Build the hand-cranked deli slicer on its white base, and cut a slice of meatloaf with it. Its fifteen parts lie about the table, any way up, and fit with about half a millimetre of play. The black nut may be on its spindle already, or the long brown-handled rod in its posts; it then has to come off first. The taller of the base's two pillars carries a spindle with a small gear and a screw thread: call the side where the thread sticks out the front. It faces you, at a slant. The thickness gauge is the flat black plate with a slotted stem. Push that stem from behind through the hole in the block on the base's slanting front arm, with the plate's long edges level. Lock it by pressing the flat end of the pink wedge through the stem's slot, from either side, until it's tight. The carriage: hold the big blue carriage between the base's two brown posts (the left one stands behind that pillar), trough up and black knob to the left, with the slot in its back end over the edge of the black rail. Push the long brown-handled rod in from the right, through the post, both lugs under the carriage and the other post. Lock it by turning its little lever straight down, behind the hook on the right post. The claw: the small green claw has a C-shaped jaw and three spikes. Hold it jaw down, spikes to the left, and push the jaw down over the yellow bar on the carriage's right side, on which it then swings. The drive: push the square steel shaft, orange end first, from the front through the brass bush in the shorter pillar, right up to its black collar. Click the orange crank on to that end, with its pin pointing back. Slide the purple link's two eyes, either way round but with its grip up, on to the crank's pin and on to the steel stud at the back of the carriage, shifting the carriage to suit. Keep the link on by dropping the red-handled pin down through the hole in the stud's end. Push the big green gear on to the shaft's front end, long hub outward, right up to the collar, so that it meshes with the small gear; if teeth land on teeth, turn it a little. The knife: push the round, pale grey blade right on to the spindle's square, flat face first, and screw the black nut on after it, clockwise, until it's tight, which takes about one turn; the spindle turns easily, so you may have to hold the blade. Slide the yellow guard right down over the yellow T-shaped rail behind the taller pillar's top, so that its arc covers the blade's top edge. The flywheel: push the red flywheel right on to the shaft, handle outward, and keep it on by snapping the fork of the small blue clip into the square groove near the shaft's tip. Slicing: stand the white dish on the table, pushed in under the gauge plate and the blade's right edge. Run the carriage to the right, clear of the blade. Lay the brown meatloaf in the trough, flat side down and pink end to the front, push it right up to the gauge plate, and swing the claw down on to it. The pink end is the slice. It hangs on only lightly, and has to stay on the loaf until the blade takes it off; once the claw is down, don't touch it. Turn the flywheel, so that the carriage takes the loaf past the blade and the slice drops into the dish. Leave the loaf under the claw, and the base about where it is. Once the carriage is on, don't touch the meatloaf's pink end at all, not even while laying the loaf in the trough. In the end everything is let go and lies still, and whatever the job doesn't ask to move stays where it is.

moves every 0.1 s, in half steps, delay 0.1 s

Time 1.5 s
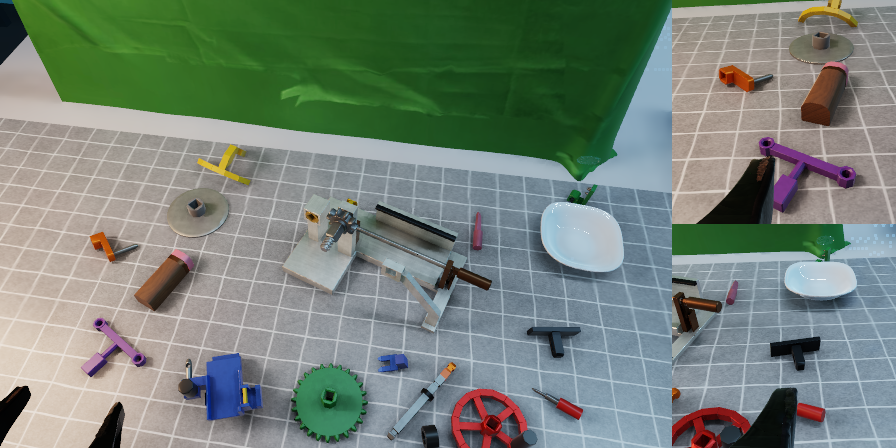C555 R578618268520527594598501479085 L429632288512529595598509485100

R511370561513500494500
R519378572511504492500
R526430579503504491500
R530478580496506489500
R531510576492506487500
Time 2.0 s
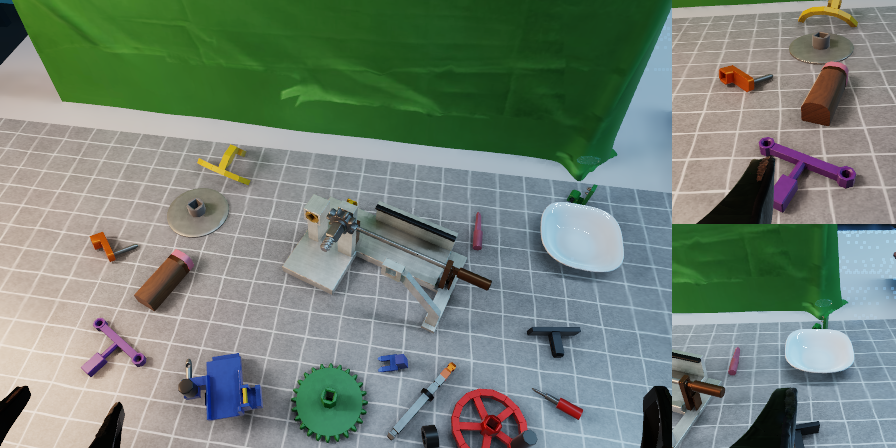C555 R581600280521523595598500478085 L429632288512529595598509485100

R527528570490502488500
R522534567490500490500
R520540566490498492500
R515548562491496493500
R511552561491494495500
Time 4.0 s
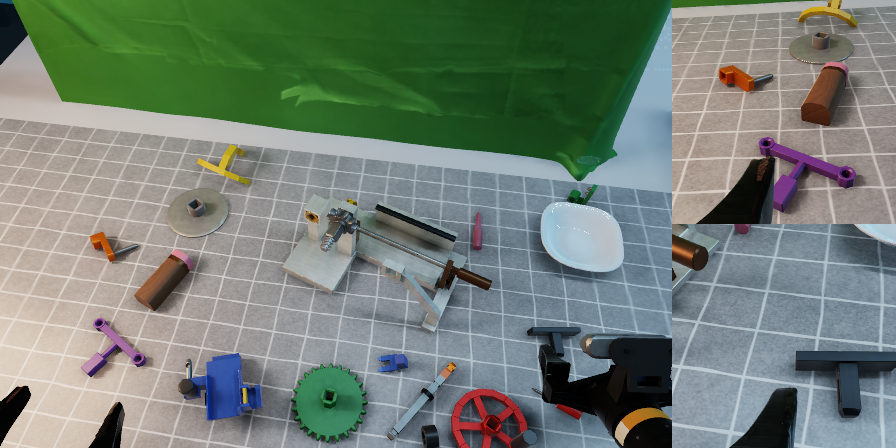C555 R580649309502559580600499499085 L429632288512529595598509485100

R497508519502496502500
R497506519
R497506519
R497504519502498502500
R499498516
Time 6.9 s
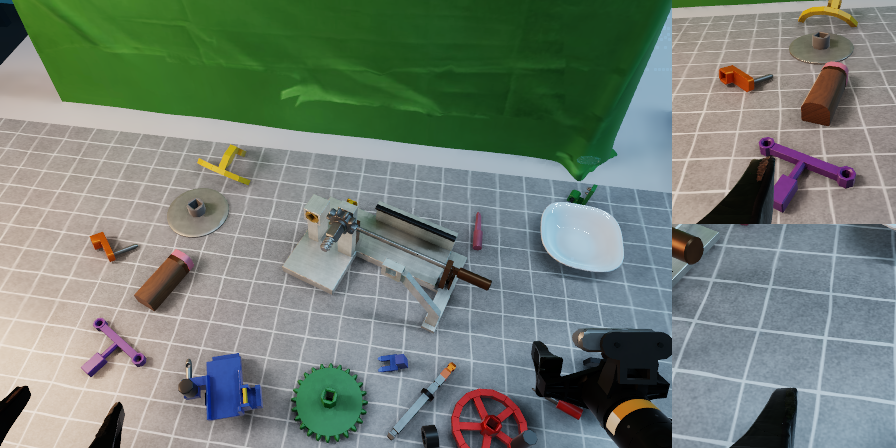C555 R580652312500560580600501500085 L429632288512529595598509485100

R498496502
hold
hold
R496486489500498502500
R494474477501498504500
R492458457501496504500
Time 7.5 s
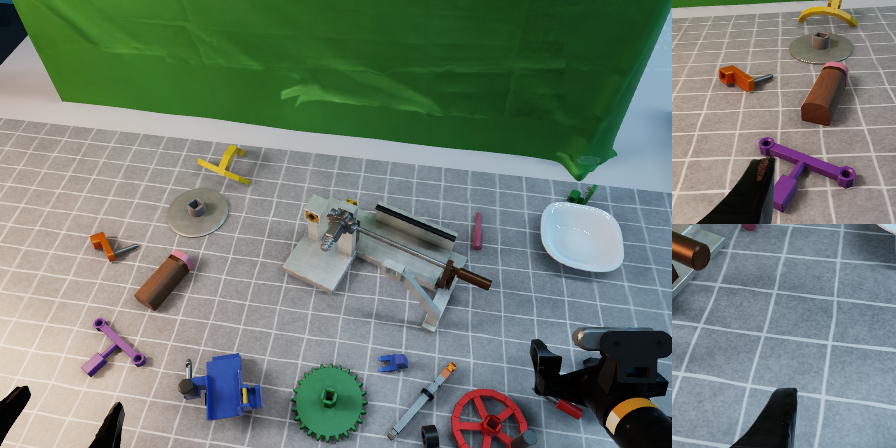C555 R579650312497558581600502502085 L429632288512529595598509485100

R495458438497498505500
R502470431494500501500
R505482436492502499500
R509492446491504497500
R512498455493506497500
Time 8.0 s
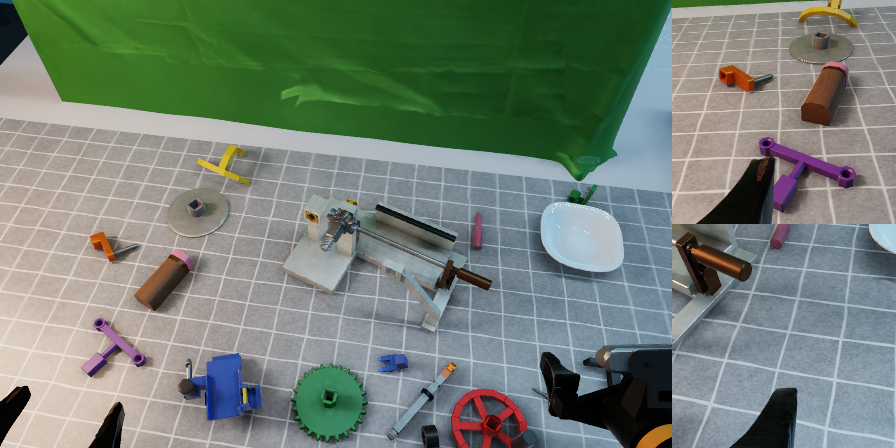C555 R577641303494557582600504505085 L429632288512529595598509485100

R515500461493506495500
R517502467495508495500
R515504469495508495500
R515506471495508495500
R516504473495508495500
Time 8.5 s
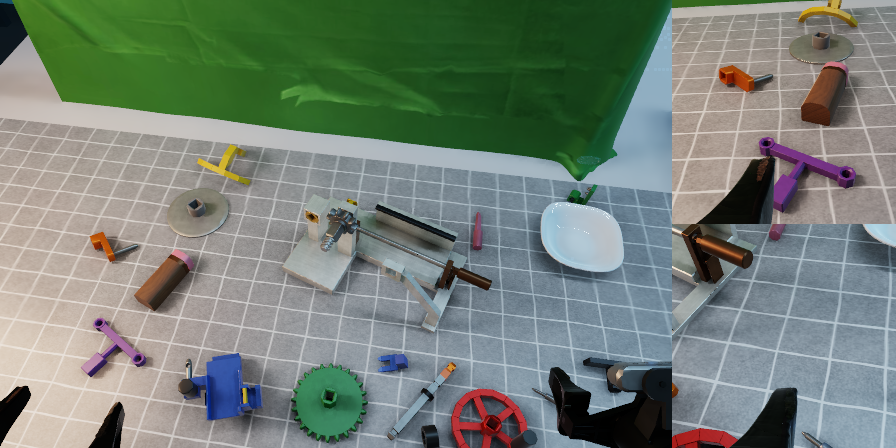C555 R578639297496558582600503503085 L429632288512529595598509485100

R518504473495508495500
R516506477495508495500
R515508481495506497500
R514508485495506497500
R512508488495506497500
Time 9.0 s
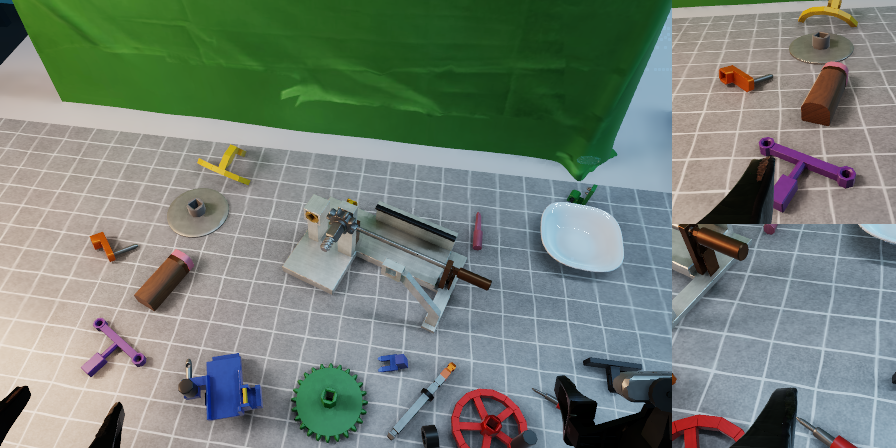C555 R579638295497559581600501502085 L429632288512529595598509485100

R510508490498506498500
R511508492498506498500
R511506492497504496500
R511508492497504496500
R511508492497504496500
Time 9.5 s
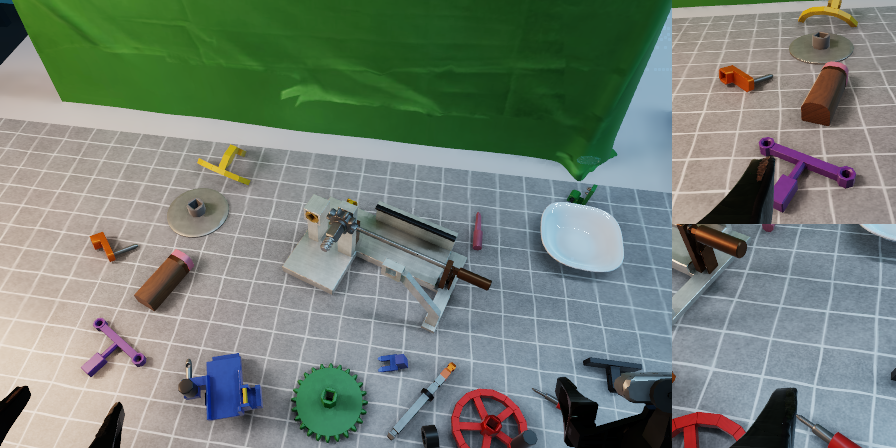C555 R578638295497559581600502502085 L429632288512529595598509485100

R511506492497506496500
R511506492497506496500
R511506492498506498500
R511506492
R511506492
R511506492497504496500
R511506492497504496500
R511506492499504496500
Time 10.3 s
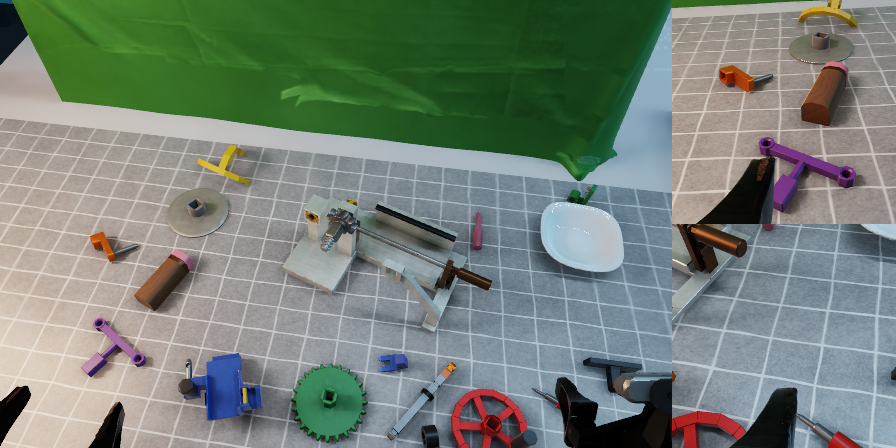C555 R578638295497559580600502502085 L429632288512529595598509485100

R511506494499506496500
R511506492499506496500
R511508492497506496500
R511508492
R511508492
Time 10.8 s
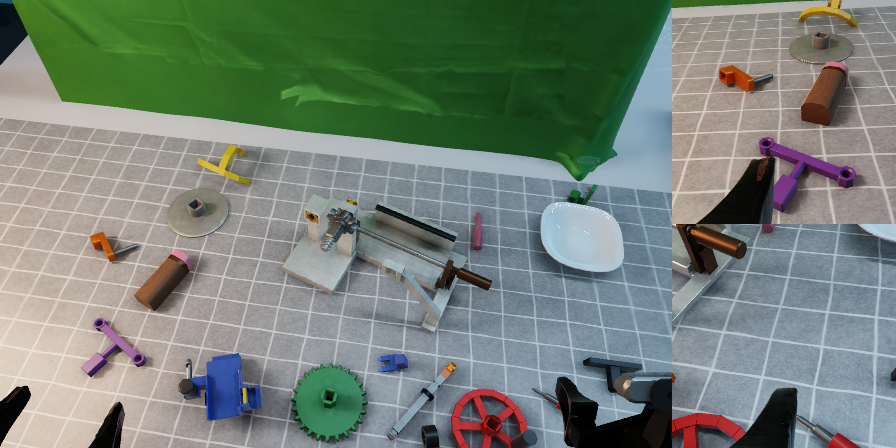C555 R579638295497559581600502502085 L429632288512529595598509485100

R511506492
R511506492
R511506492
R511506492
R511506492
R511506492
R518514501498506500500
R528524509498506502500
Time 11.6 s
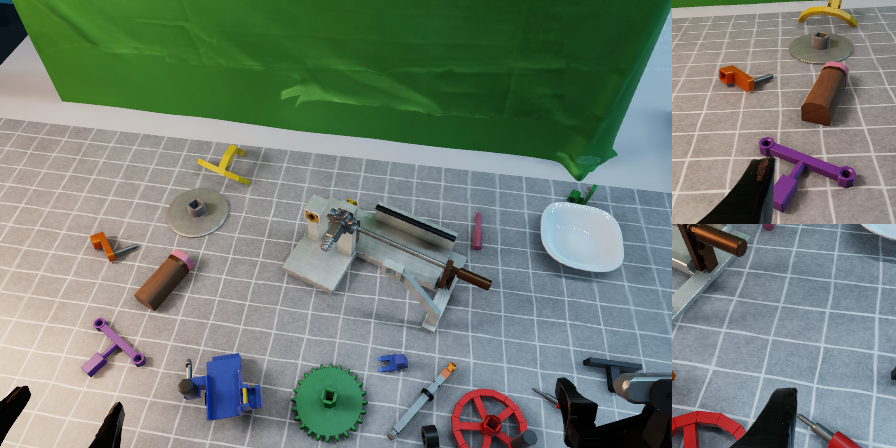C555 R579639295497559581600502502085 L429632288512529595598509485100

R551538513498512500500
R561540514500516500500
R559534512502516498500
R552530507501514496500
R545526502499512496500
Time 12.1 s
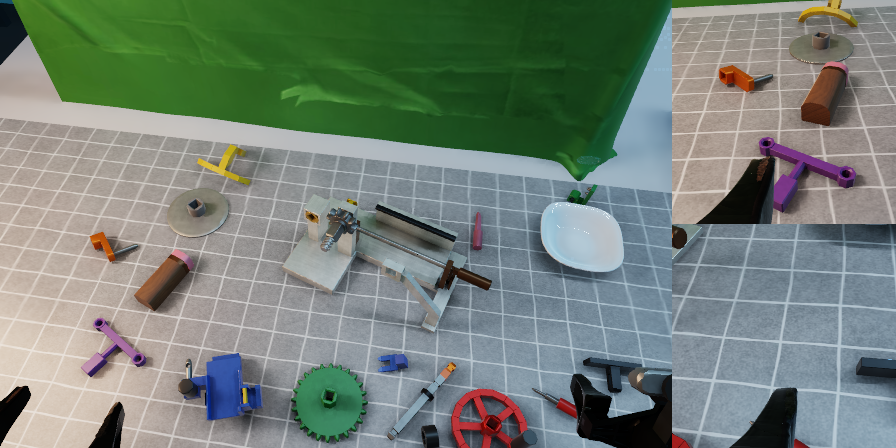C555 R588646298504560580600503494085 L429632288512529595598509485100

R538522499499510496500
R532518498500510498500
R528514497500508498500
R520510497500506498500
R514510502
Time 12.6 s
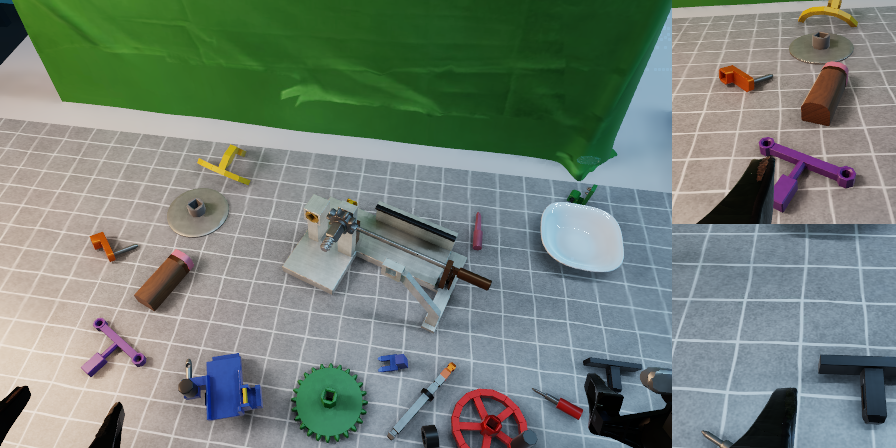C555 R594649298508560579599501489085 L429632288512529595598509485100

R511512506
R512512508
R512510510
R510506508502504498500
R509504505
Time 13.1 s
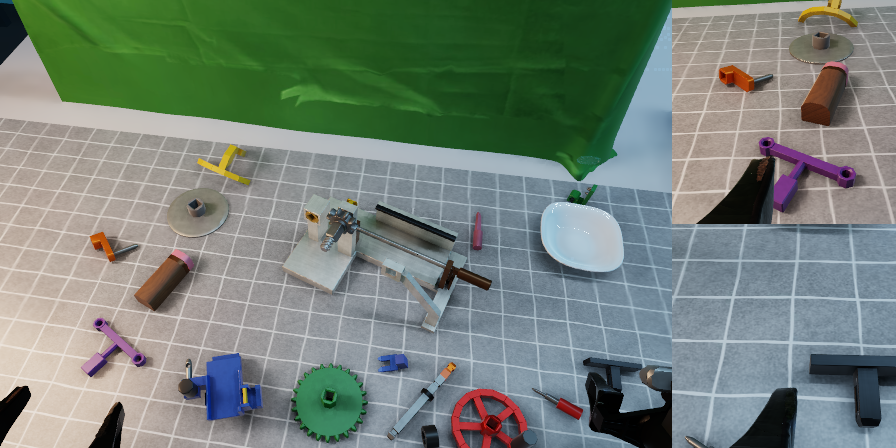C555 R595652299509561579599501487085 L429632288512529595598509485100

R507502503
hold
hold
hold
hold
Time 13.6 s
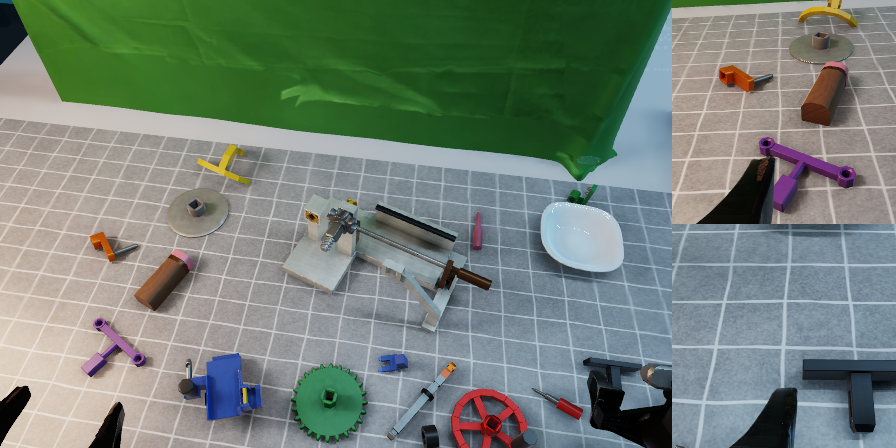C555 R596652300511560579599501486085 L429632288512529595598509485100

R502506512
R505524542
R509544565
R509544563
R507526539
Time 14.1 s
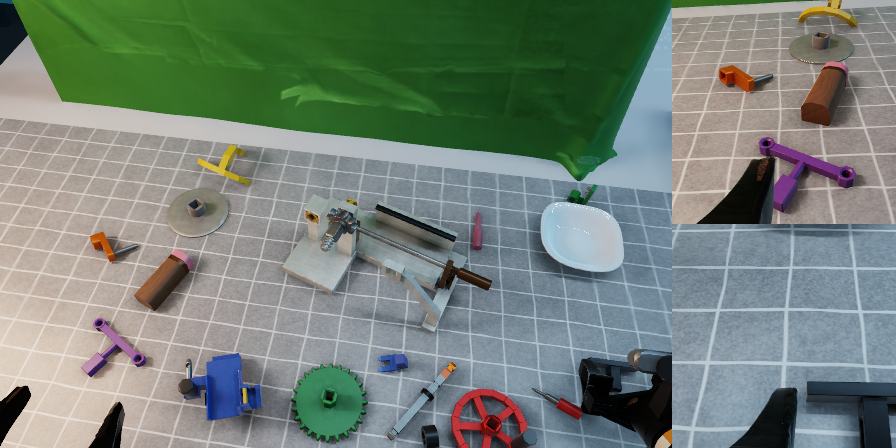C555 R596657306510561579599501487085 L429632288512529595598509485100

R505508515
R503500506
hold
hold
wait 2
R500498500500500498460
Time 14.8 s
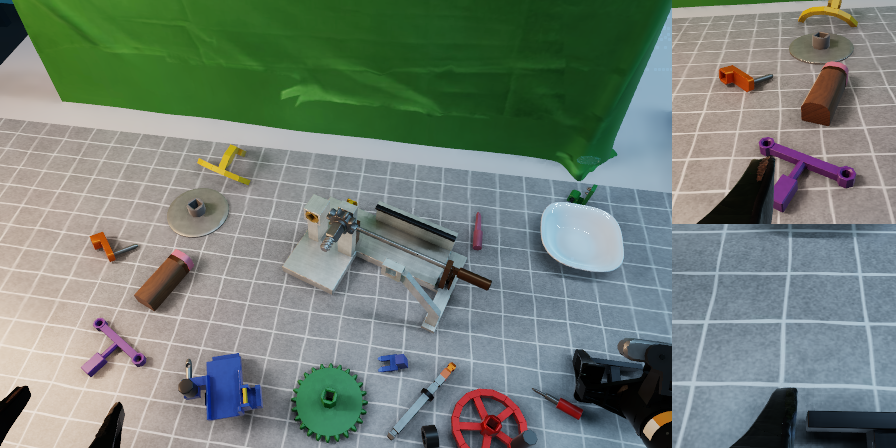C555 R597659310511561579599501486085 L429632288512529595598509485100

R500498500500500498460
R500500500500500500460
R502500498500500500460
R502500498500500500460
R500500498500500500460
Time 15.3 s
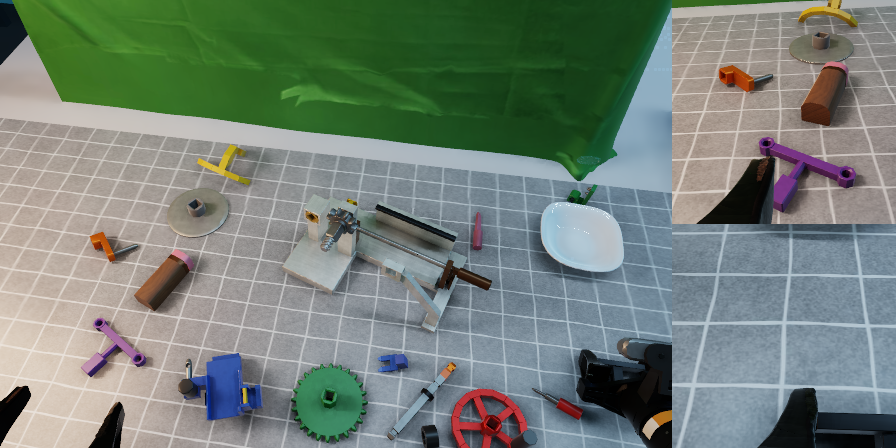C555 R597659310511560579599500486068 L429632288512529595598509485100

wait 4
R500472502
R501446504
R503438530497504496490
R507446554492508491490
R509456565490510490490
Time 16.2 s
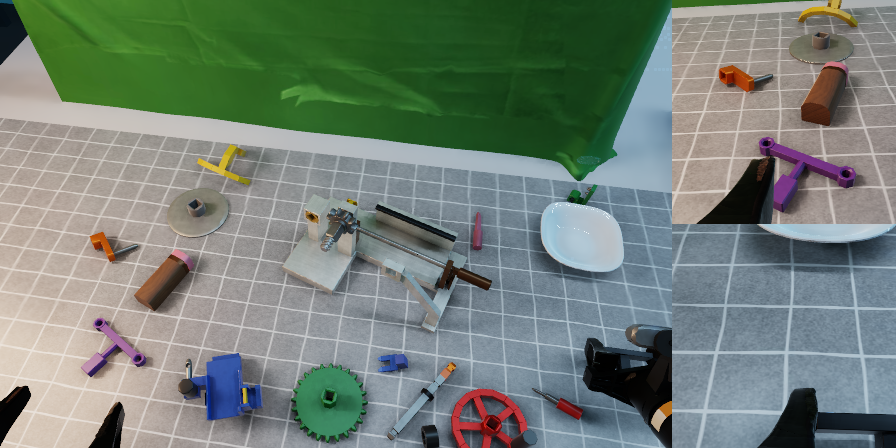C555 R597652313511560579599499486068 L429632288512529595598509485100

R501458567490512492490
R493462566491514493490
R487468563489514496490
R476468559489514498490
R465466555488512500490
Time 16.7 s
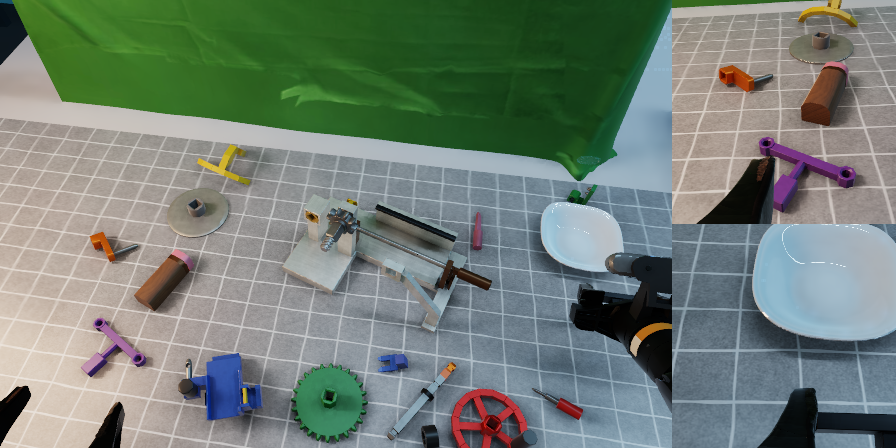C555 R595643328519562576598492482068 L429632288512529595598509485100

R460466550488512502490
R450468541489512504490
R443470534487510506490
R440472529489508506490
R433480524487508508490
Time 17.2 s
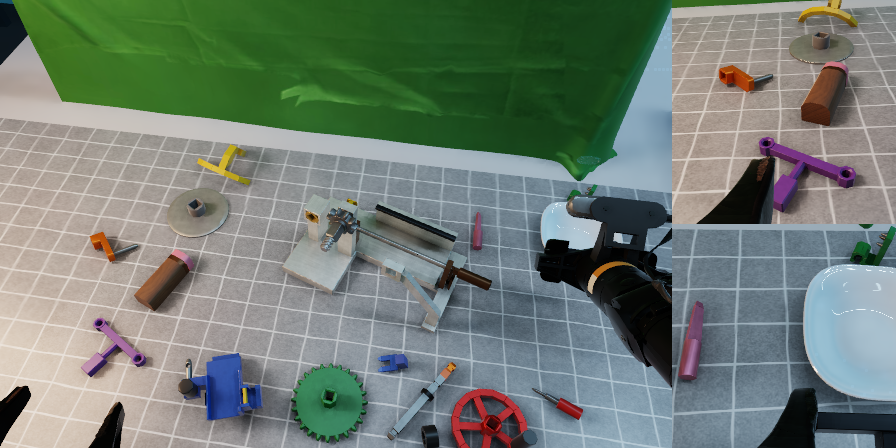C555 R583635340522567571597493477068 L429632288512529595598509485100

R428486521487508508490
R428492517487510508490
R425500515489512506490
R425506513491514506490
R427508513490514504490
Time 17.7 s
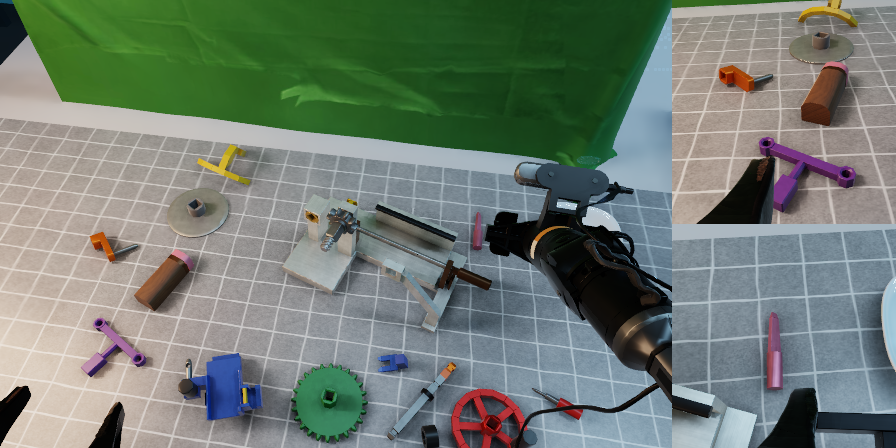C555 R567633345521572567597496475068 L429632288512529595598509485100

R429506510494516501490
R428504506496516501490
R430502504498518498490
R429500502500518498490
R429498498502520498490
